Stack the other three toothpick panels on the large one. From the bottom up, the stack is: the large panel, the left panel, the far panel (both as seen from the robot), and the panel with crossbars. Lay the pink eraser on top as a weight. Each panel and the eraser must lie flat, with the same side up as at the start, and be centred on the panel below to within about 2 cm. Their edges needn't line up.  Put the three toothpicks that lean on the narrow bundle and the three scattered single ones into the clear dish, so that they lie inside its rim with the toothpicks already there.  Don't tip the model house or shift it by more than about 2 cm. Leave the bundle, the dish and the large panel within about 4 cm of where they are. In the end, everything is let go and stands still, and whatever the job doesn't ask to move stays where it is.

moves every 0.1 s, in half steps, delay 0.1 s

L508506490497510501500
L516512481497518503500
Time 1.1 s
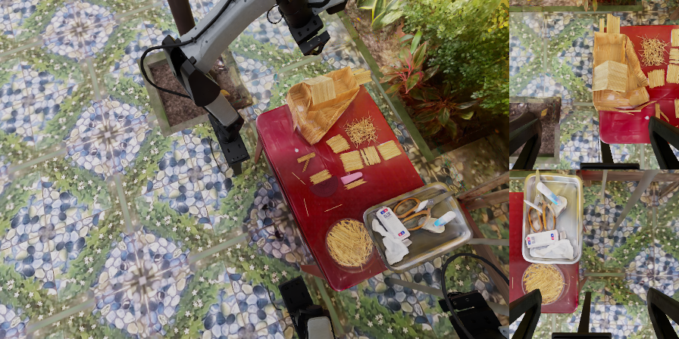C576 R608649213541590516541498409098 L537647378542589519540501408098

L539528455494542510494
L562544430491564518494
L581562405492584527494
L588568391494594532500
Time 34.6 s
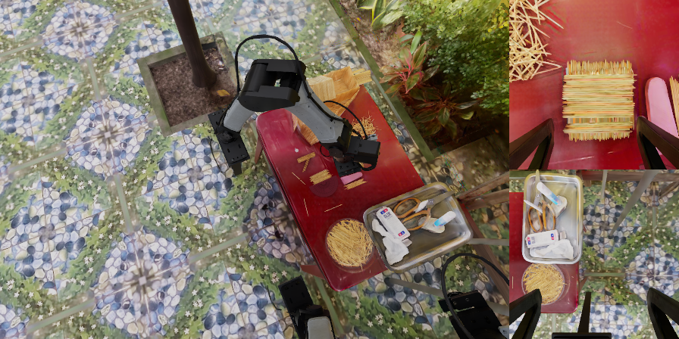C576 R608649213541590516541498409098 L580719318541591510521501402076

L511446489495538507500
L512444475496568516508
L513446467497590525508
L510460459503608531510
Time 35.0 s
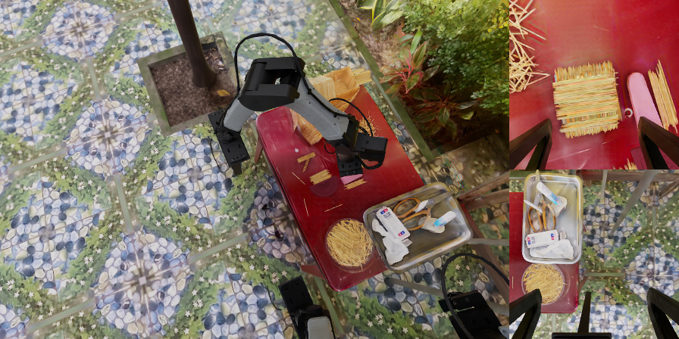C576 R608649213541590516541498409098 L583713314536593499497501400083

L499486454509618538506
L482510454517624543508
L471514458521626545505
L472506463525624540506
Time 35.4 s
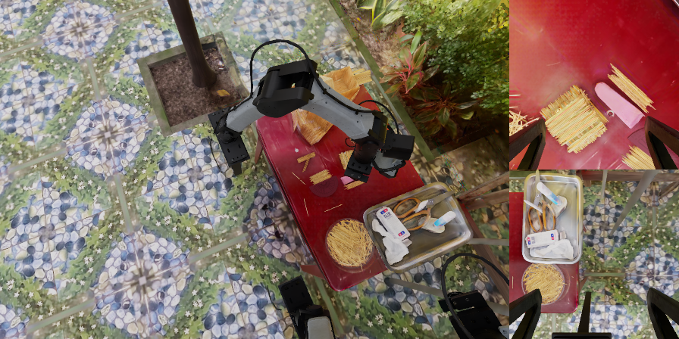C576 R608649213541590516541498409098 L588712308518598492445503417093

L471498465525620534500
L467496474521598528500
L468498489519574523500
L470498505515546517500
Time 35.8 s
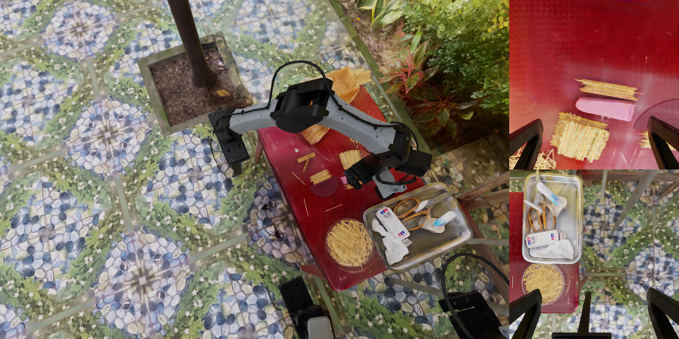C576 R608649213541590516541498409098 L589712301505600496413502451096

L478496511510526513500
L485496511505514509500
L493496508502508505500
L493496506503504503500
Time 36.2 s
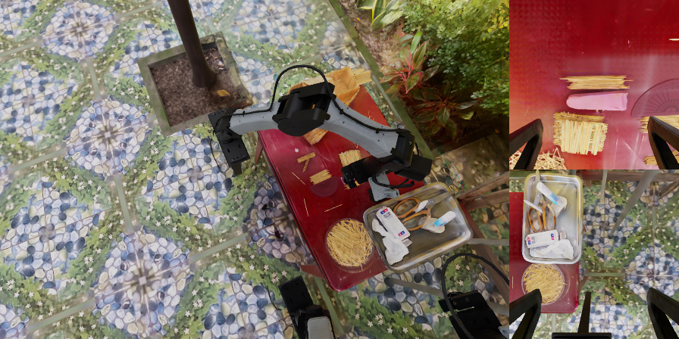C576 R608649213541590516541498409098 L586712302500600500407500464096

L494496504
L497496503
L499498502
hold
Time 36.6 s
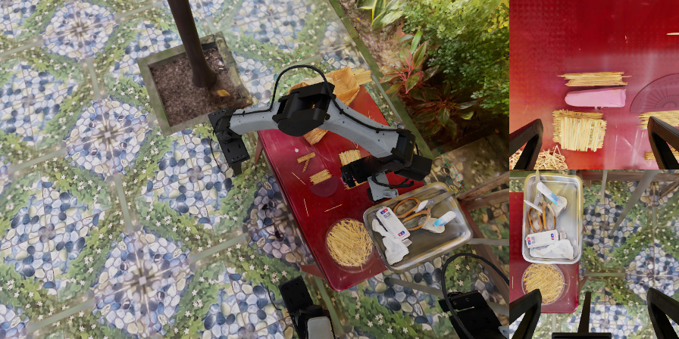C576 R608649213541590516541498409098 L586711302499600501406499465096

hold
hold
L500514500
L500526500498502499500
L500544500
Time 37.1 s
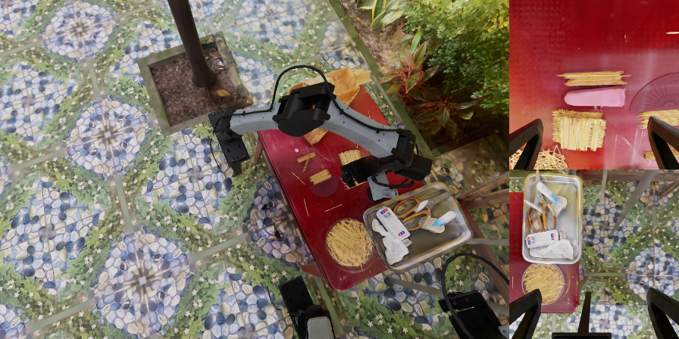C576 R608649213541590516541498409098 L586712302499600501406499465096

L500560500
L501558498
L503550497
L504538495
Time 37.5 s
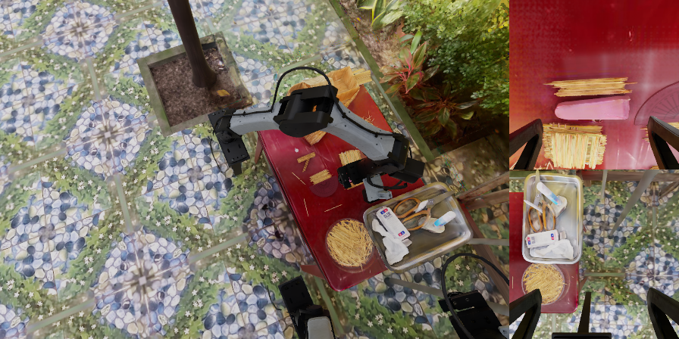C576 R608649213541590516541498409098 L585720303497600502406498466096

L506532496
L504524495
L499522497
L496516499500500500495
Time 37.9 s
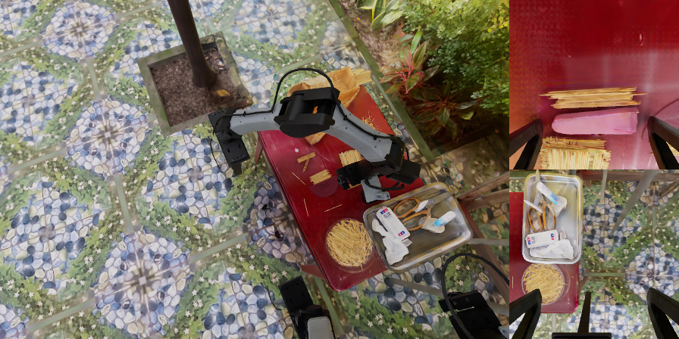C576 R608649213541590516541498409098 L585723303499600501406499466096

L496514499500500500495
L496512500499500502494
L497512501499500502494
L496512500499500502494
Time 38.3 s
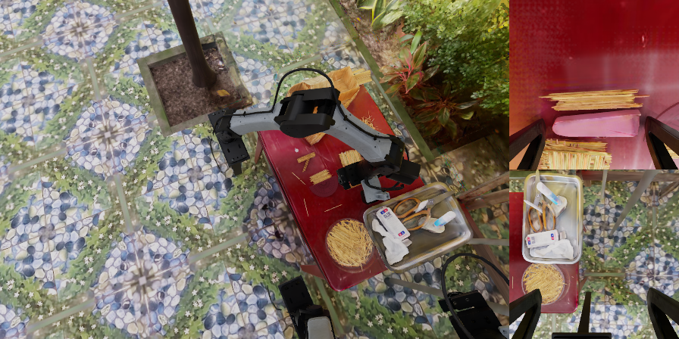C576 R608649213541590516541498409098 L586723302499600501406499466090

L496510500499500502494
L496510500500500500494
L496508500500500500494
L494508500499500502494
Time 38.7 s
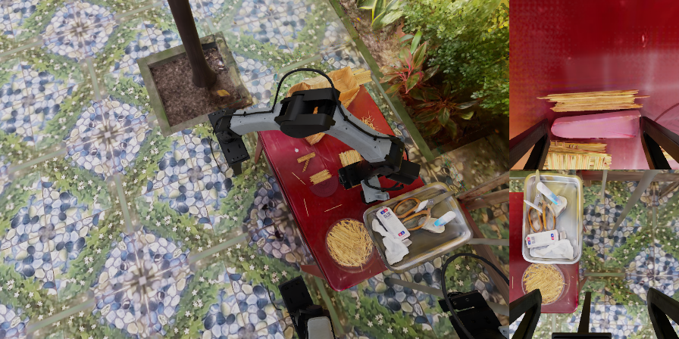C576 R608649213541590516541498409098 L585723302499600501406499466082

L495510502499500502494
L497508503499500502494
L495510502501500503494
L496508500501500503494
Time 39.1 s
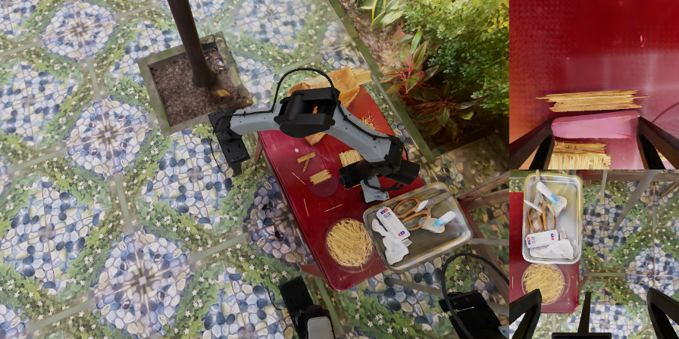C576 R608649213541590516541498409098 L585723302499600501406499466075

L496508500501500503495
L496508500501500503495
L496500500501500503507
L496492499
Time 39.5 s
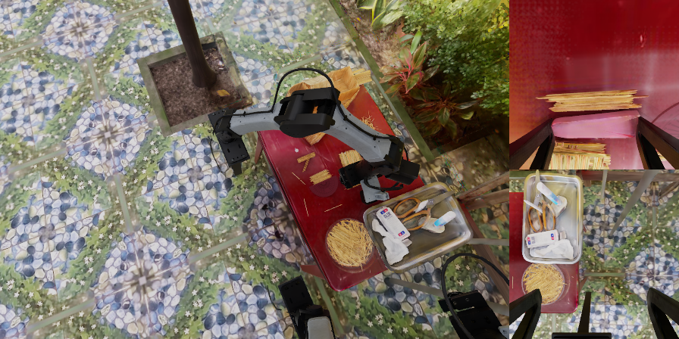C576 R608649213541590516541498409098 L585723302499600501406499466074

L497470497
L498448493
L499434497
L504426500
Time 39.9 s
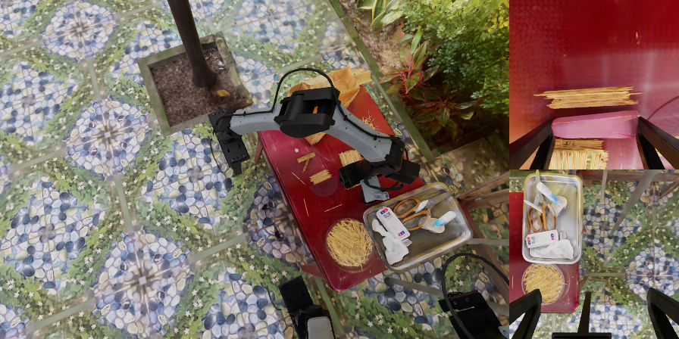C576 R608649213541590516541498409098 L585721303497600501406498466074

L502440501
L502452501
L503460499
L507460498498500493500
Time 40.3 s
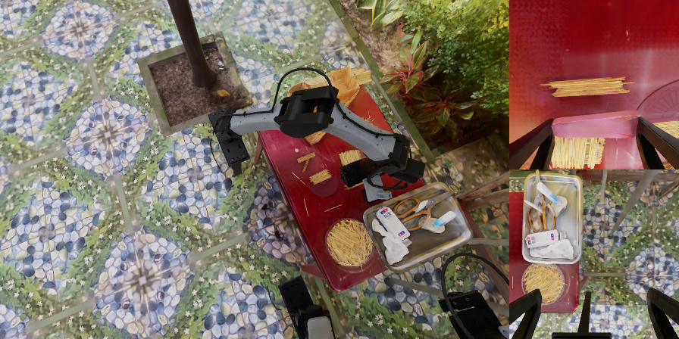C576 R608649213541590516541498409098 L584718303495600502406496466074

L510460497497500492500
L510460496497500492500
L510460496497500492500
L510466496497500492500
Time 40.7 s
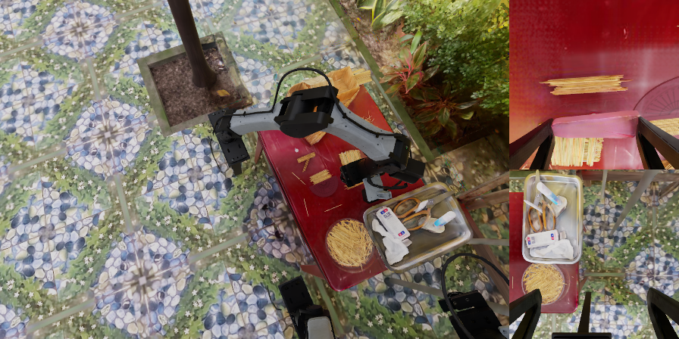C576 R608649213541590516541498409098 L584717303495600502406496466074

L505474498498500495500
L503482499
L503490499
hold
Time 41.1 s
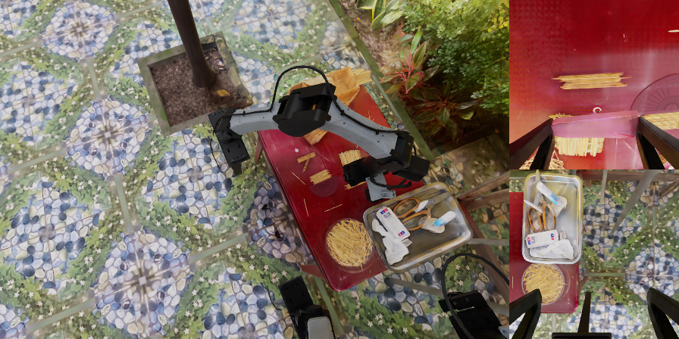C576 R608649213541590516541498409098 L585713302498600501406498466074

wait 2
L501498513
L502494527
L501496556
L503502589
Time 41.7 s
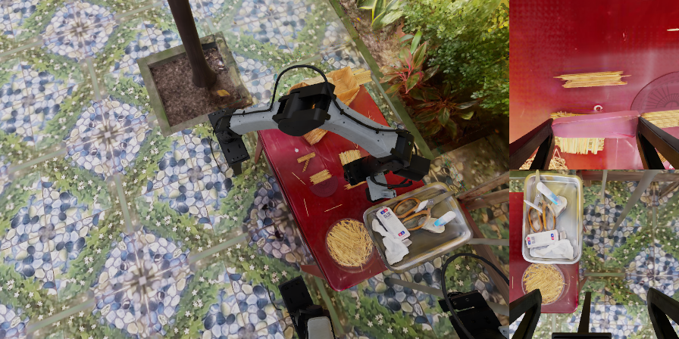C576 R608649213541590516541498409098 L586712303498600501405499467074

L501514591
L502526572
L502540533
L500548511
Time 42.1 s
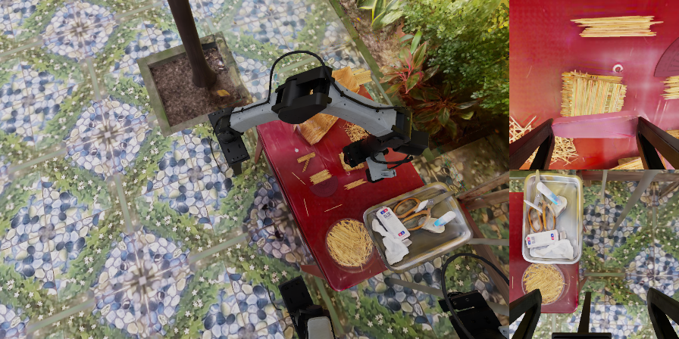C576 R608649213541590516541498409098 L586713318497600501407498465074

L501546498
L501546498
L501538498
L500530500
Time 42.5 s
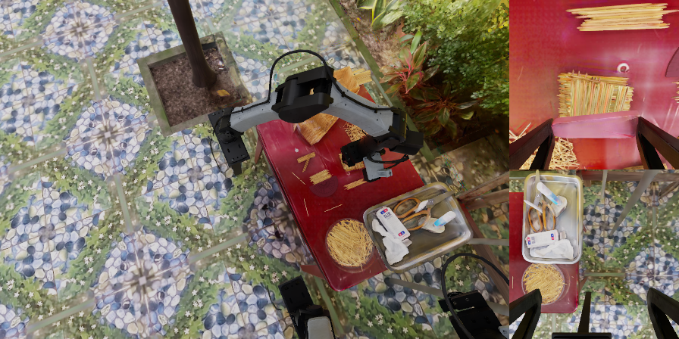C576 R608649213541590516541498409098 L586717318499600501406499466074

L498528499
L496526500
L494526500
L491526501
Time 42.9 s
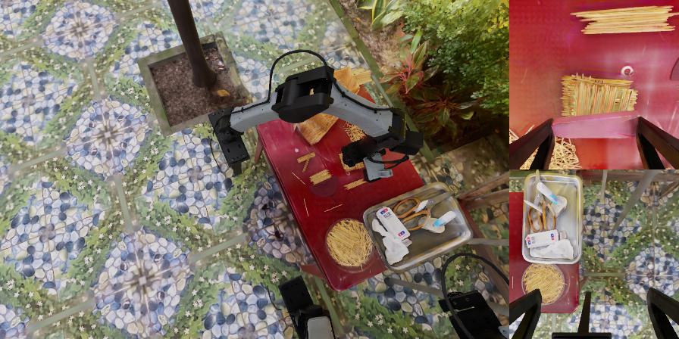C576 R608649213541590516541498409098 L587717318500600501406500466074

L491526501
L494522500
L498514499
L498512499
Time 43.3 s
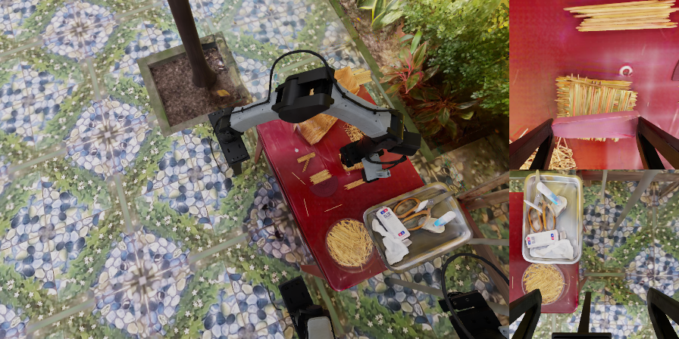C576 R608649213541590516541498409098 L586718318499600501406500466074

L498510499
L498508499
hold
hold
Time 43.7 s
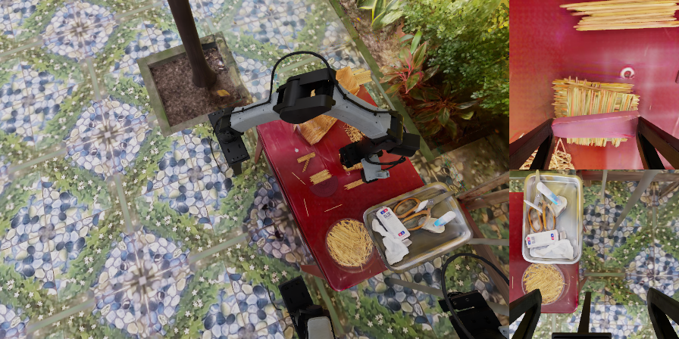C576 R608649213541590516541498409098 L586720318498600501406499466074

hold
R494508510501500503490 L500500500500500500515
R487514523500500504490 L500500500500500500515
R467536551498500510484 L500486500500500500509
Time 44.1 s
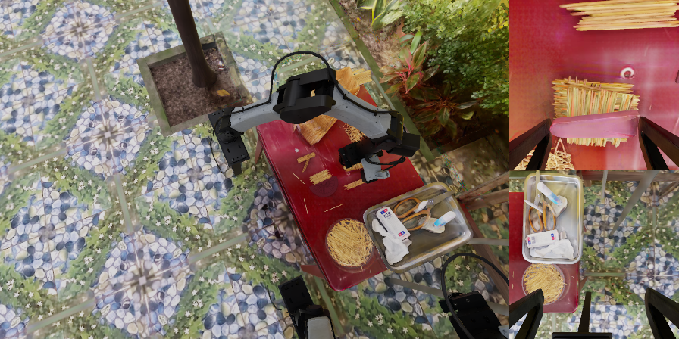C576 R607650215540590517541499409089 L586720318498600501406499466088

R450550573496502511489 L500474500
R432564596495506513483 L500460500
R428568605492512514488 L501450498
R429574608492518514484 L500418500
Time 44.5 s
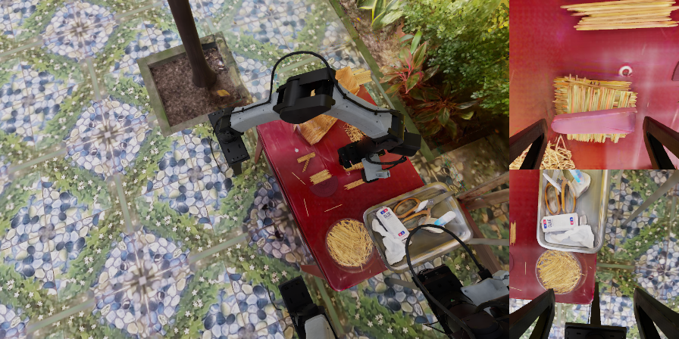C576 R595660232529594516549500413068 L586718318498600501406498466088

R433576609490522515489 L497390503
R437584611489526517484 L485358522497492497500
R437586615489526517489 L469342539496486499500
R438592613489524517484 L442346571490470498500
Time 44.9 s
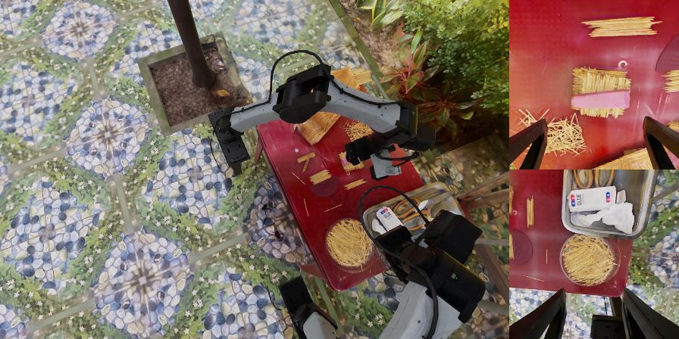C576 R581674252518598509548499412048 L587704318499600501406499466088

R437596611492522516489 L431348598485454494500
R443614600492520516483 L421360617482442491500
R449628592493518519488 L417378618480436490500
R462634569493516519492 L419394608480436490500
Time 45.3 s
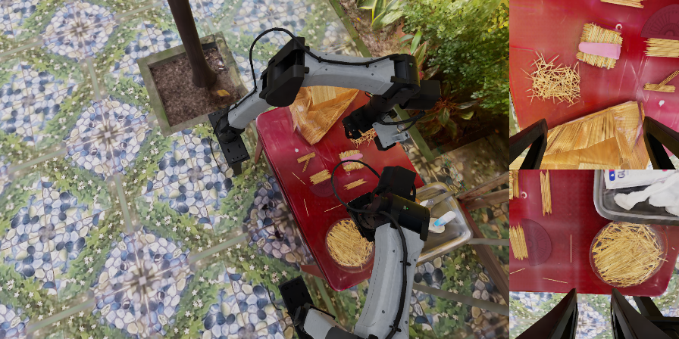C576 R570691268509600501544497410027 L579683337505600494417501444088

R473630552495512517500 L423402603479436487500
R485598533499510513500 L429408592480438486500
R491570522501506509500 L435414584482440484500
R494536515 L448432555486452486500
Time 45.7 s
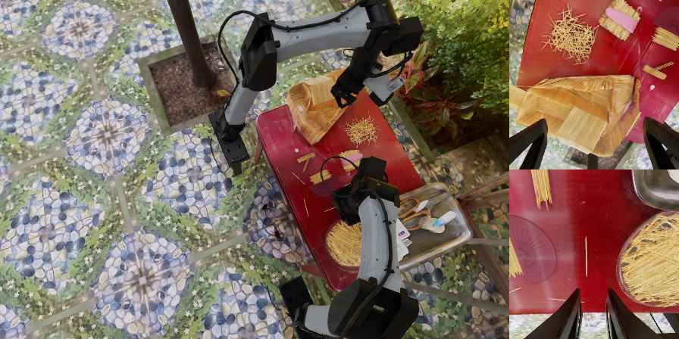C576 R567709275501600498540498408025 L569670355515598490440501420088

R495520507 L461448532487464489500
R494512498 L475466509490478492500
R495510491 L483476500493486495500
R494510489493500502500 L486480497496490494500
